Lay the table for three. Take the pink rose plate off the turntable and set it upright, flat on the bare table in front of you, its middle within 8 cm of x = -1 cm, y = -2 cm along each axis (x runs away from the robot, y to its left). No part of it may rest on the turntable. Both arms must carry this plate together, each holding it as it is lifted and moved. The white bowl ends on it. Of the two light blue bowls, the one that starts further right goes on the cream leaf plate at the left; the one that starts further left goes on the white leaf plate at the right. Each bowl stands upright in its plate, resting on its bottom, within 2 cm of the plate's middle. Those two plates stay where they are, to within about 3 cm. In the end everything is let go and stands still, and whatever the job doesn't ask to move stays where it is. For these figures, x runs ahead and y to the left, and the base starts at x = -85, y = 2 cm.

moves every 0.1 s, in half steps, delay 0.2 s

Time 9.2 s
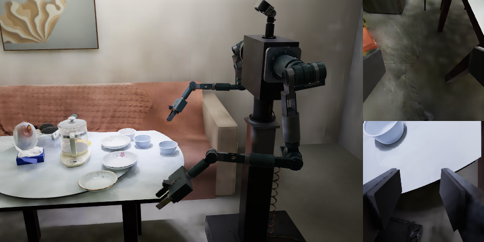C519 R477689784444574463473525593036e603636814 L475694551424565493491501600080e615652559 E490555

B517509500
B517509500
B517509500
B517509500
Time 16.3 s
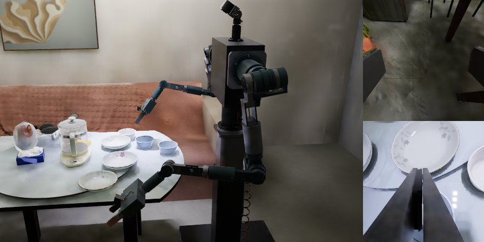C519 R430676739443573463473526593000e553639783 L431694524424565493491501600080e572652532 E490555

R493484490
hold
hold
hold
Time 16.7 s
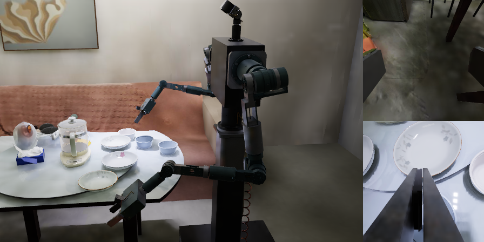C519 R429675738443573463473526593000e553639783 L431694524425565493491501600080e572652532 E490555

hold
R513512515500500498536
R524522531500500498536
R535544550502500498520
R544564562
R537558550
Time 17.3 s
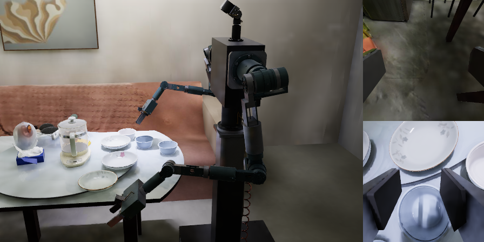C519 R432679742444574463473526593036e556638784 L432694523425565493491501600080e572652532 E490555

R526544537
R513524519
R504506504
hold
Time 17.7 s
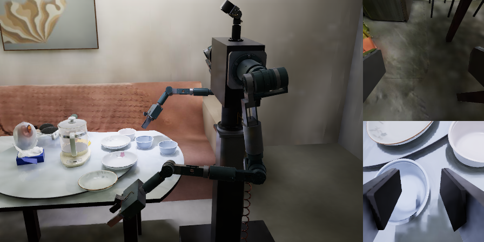C519 R439689752444575463473525593036e565637785 L431694524425565493491501600080e572652532 E490555

hold
R492524494
R481548487
R485562481
R489568479
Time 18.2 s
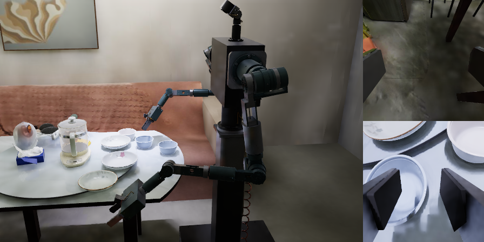C519 R438694751444575464473525593036e564638783 L431694524424565493491501600080e572652532 E490555

R495550484
R501530490
R502514496500500500464
R500504498500500500464
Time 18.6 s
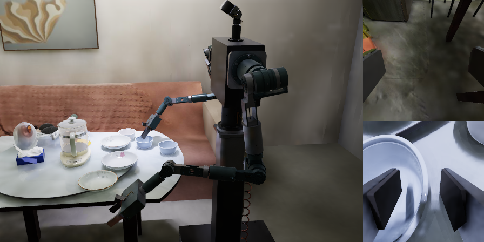C519 R437706748444575463473526593036e562641778 L431694524424565493491501600080e572652532 E490555

R498500500500500500486
hold
hold
hold
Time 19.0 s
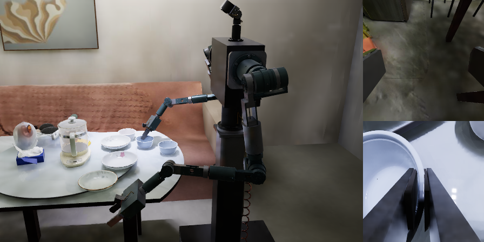C519 R437707747444575463473526593005e562641778 L431694524424565493491501600080e572652532 E490555

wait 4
R500474494
R497448488
R488422467
R481402447
R473416419
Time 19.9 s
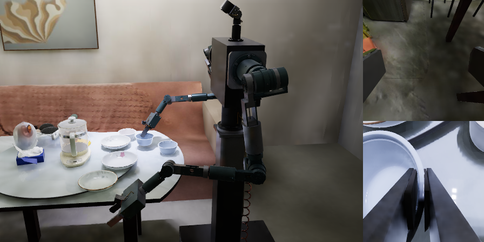C519 R436700745445575464473525593005e561641778 L431694524424565493491501600080e572652532 E490555

R464434400
R461458388
R461476380
R462488376
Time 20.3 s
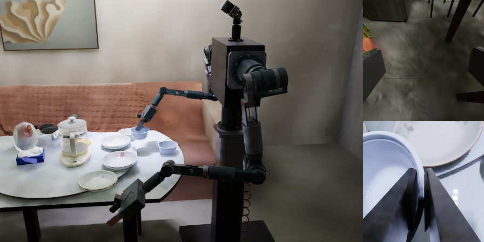C519 R430684728445575464474525593005e552644774 L431694524424565493491501600080e572652532 E490555

R460494376
R458496376
R460498376
R462498374
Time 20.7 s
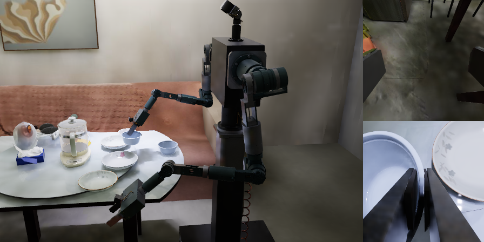C519 R420682699444575464474524593005e539649755 L431694524424565493491501600080e572652532 E490555

R462498374
R462498376
R462498376
R462500378
